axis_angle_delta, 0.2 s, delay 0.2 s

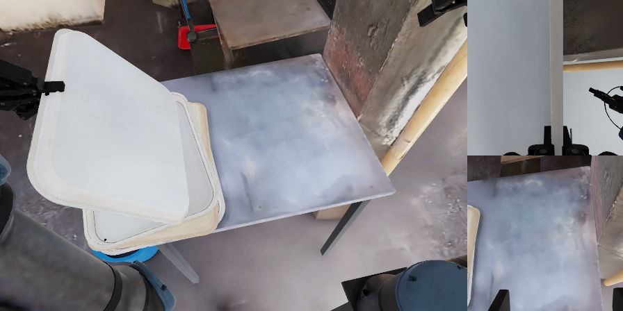R 349 -388 468, 50 19 -85, 4 -98 -20, 88. L 445 263 401, 3 -98 -20, -6 -20 98, 8. Camera -2 -2 723, 57 -6 -82, -19 -98 -7

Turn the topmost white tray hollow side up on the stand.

left position: -0.2 -6.8 5.0; rotation: 1.00 0.02 0.08 19.5; gripper: 0.0
